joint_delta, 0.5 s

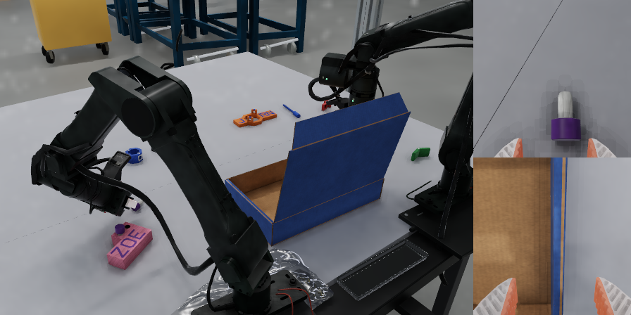R joints 32 83 57 -63 1 33, 206 -171 111, 2 -1 -100, -4 -100 1, 45. L joints 30 124 77 -41 45 89, 399 355 36, 35 -61 -71, -89 -46 -4, 37. Camera -404 589 625, 71 -48 -51, -56 -83 0

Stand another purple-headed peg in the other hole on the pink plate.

R500500500500500500501 L475515479545501459501
